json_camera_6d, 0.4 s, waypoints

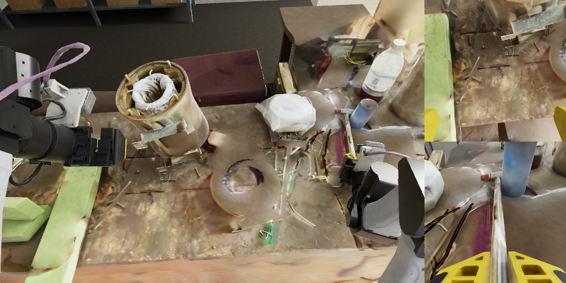R 406 46 755, 24 -57 78, 97 14 -19, 13. L -226 16 494, 10 14 98, 99 -1 -10, 94. Camera 706, -6 -60 -80
{"right": {"position": [0.406, 0.046, 0.755], "rotation": [0.000, -0.808, -0.590, 0.972, 0.139, -0.191], "gripper": 0.013}, "left": {"position": [-0.226, 0.016, 0.494], "rotation": [0.000, -0.990, 0.142, 0.995, -0.015, -0.101], "gripper": 0.094}}

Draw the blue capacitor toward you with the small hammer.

{"right": {"position": [0.394, 0.064, 0.772], "rotation": [0.007, -0.817, -0.577, 0.976, 0.130, -0.172], "gripper": 0.040}, "left": {"position": [-0.226, 0.016, 0.494], "rotation": [0.000, -0.990, 0.142, 0.995, -0.015, -0.101], "gripper": 0.094}}
